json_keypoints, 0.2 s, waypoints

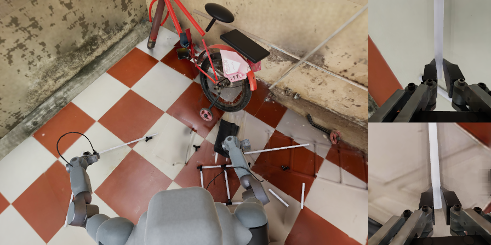R 445 -455 15, 1 -44 -90, -100 -2 0, 11. L 539 621 61, 48 13 -87, -85 -18 -50, 10. Camera 38 -12 1492, 43 -3 -90, -11 -99 -2
{"right": {"points": [443.2, -402.1, 123.2, 460.2, -454.3, 15.3, 429.0, -455.0, 15.3]}, "left": {"points": [481.3, 605.1, 165.1, 525.7, 618.2, 53.4, 551.6, 623.7, 68.5]}}

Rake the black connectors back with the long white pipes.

{"right": {"points": [443.2, -401.8, 123.1, 454.6, -454.3, 15.3, 434.6, -454.9, 15.3]}, "left": {"points": [454.9, 600.9, 165.5, 504.7, 613.9, 56.7, 521.8, 616.9, 66.7]}}
